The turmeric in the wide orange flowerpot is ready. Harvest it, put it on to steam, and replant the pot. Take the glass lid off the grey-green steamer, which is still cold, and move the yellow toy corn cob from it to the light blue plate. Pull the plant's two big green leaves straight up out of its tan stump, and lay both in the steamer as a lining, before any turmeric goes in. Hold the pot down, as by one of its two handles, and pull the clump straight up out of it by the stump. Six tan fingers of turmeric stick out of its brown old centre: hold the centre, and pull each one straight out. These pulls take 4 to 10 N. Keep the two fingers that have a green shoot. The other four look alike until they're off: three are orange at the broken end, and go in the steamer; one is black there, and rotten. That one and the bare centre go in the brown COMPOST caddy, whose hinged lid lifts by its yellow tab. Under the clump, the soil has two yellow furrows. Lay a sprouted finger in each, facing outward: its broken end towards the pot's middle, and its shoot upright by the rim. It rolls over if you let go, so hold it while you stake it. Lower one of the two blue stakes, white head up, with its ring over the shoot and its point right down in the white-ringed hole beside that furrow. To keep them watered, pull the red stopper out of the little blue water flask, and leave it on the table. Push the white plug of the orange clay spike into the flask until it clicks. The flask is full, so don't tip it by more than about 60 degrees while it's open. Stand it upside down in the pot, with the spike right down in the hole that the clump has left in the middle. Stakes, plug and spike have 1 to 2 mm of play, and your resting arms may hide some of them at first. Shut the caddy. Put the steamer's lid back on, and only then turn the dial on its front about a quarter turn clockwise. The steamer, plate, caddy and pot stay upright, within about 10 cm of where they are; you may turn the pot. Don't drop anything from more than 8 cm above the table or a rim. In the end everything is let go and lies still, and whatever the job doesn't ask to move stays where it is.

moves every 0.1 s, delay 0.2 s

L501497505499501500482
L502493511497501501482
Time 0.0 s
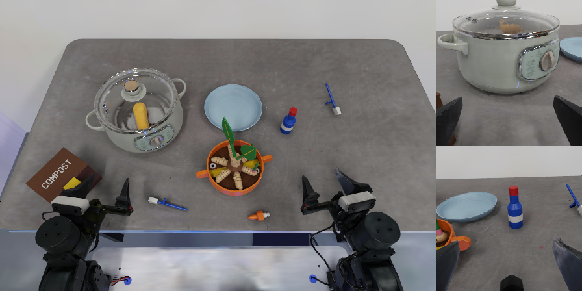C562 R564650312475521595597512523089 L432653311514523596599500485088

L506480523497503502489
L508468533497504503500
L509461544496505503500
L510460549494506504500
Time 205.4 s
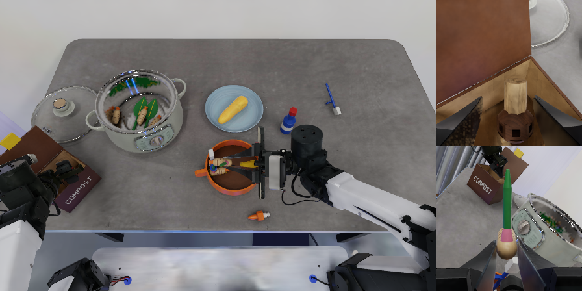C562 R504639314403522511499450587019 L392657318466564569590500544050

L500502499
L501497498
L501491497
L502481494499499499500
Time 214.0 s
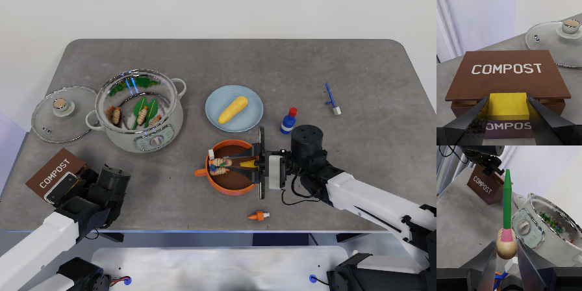C562 R504639314403522511499450587019 L404654307423541550555501584036

L500502500503499502500
L500504500503499502500
L500504500503500502500
L500502500
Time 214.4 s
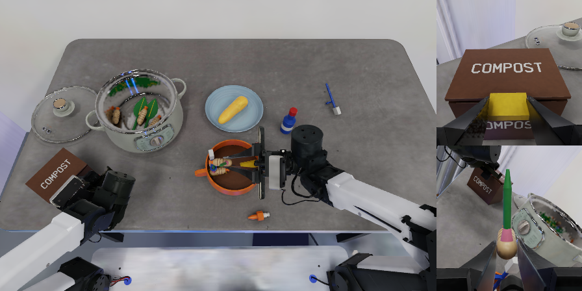C562 R504639314403522511499450587019 L404656307422537550554500584036

hold
hold
hold
L500500499501500500518
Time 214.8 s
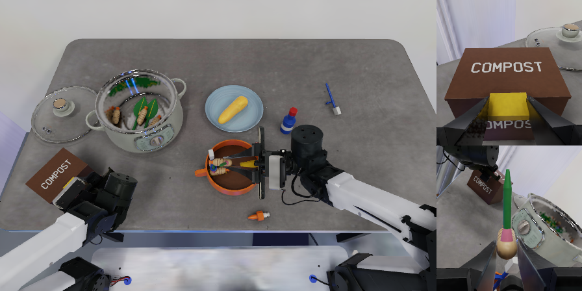C562 R504639314403522511499450587019 L404657307421535551554500584036

L500500499501500500518
L500500500500500500511
hold
hold
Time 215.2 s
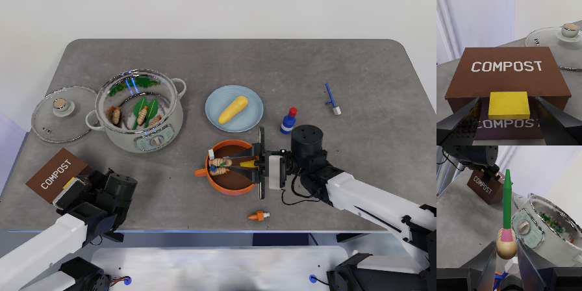C562 R504639314403522511499450587019 L404657307421535551554500584052

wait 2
L502498498
L506497496
L512495491
L516493488500501501500
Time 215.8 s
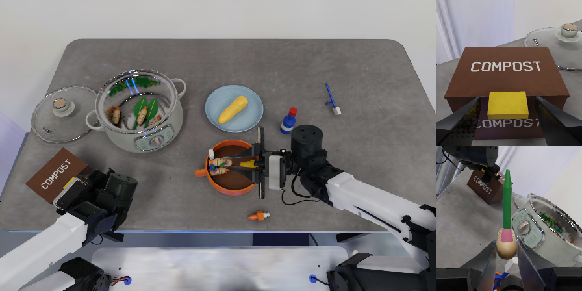C562 R504639314403522511499450587019 L405657307422535551555500584053

L518492486499504502500
L519491488499507502500
L519491493498512503500
L519492498498516504500
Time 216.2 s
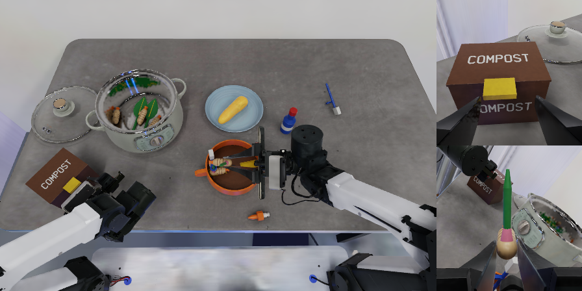C562 R504639314403522511499450587019 L413655304425535555559500581053

L520492502497519505500
L520493503496521506500
L521493504496521506500
L522494504496521506500
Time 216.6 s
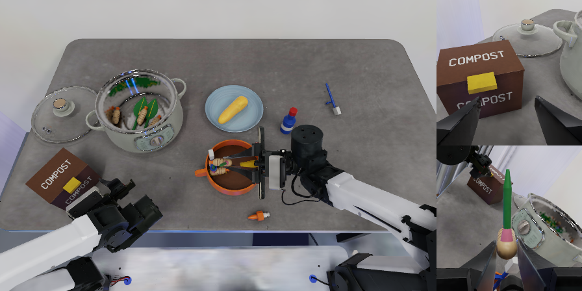C562 R504639314403522511499450587019 L421652304437535569575503566053

L522494504496522506500
L523495504495522506500
L524496505495522506500
L525496504495522506500
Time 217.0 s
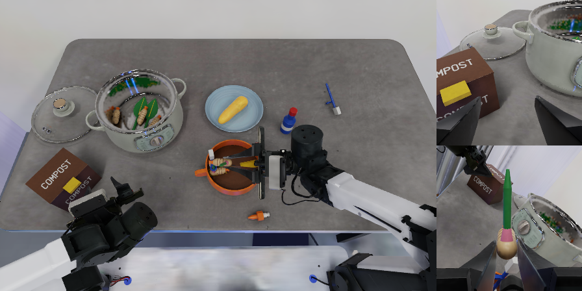C562 R504639314403522511499450587019 L429649305456534583589508544053

L525495504496523506500
L525495504496523505500
L526495504496523505500
L526495504496523505500
